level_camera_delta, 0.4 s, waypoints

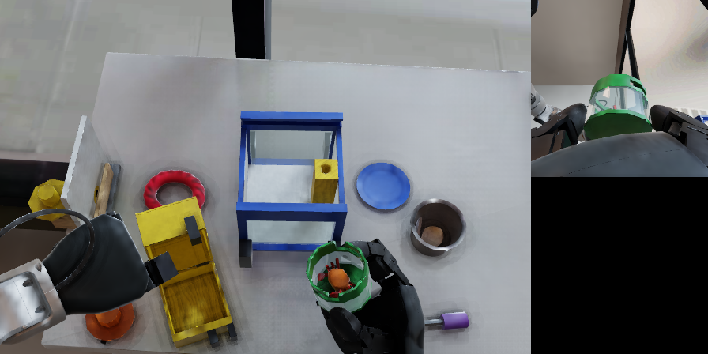R 75 613 223, -60 -78 16, 16 7 98, 57, tips -19 51 130, -21 118 124, -50 42 51. L -155 651 238, -6 91 41, 97 -4 22, 42, tips -4 49 122, 0 102 125, 41 35 57. Camera 773, -1 87 49, 100 1 0

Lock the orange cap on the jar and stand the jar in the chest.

R500500500500500500483t500500500i500500500 L433552519509467508507i500500500
